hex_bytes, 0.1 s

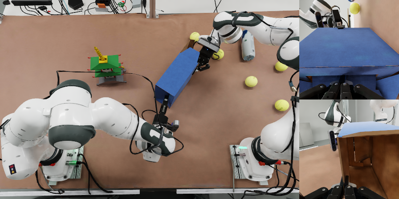R 240 921 513, -57 26 -78, -80 4 60, 4. L 81 933 361, 26 5 96, -6 100 -4, 0. Camera 1039, -1 94 35, 100 1 0

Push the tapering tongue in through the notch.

801806802800800800FFF7D580F7827F98077F6FFB
